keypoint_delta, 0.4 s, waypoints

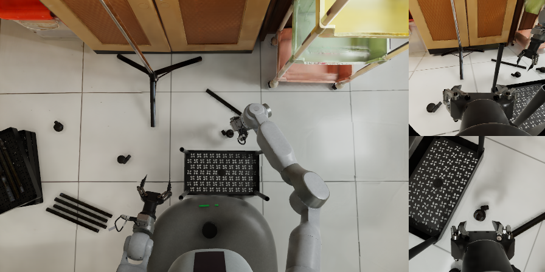R 110 1423 171, -20 98 -9, -44 -1 90, 71. L -223 1258 -41, 12 57 81, 99 2 -16, 97. Camera 1492, -2 99 10, 100 2 0

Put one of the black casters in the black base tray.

R481552493507499494500500500
